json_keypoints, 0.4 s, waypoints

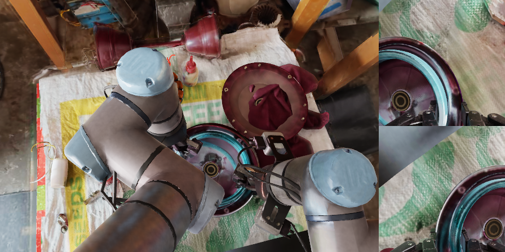R 321 -123 42, 12 17 -98, 56 80 20, 36. L 425 26 42, -12 -17 -98, 56 80 -21, 36. Camera 243 56 714, 33 -9 -94, -12 -99 5
{"right": {"points": [306.4, -142.6, 159.8, 305.0, -145.2, 36.6, 336.3, -100.2, 48.0]}, "left": {"points": [439.3, 45.4, 159.9, 440.3, 47.9, 36.7, 409.0, 3.1, 48.2]}}

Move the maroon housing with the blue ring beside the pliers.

{"right": {"points": [302.0, -135.9, 161.9, 310.0, -123.7, 42.4, 321.3, -107.4, 46.5]}, "left": {"points": [436.5, 50.7, 159.3, 427.2, 39.2, 39.8, 415.9, 23.2, 43.9]}}
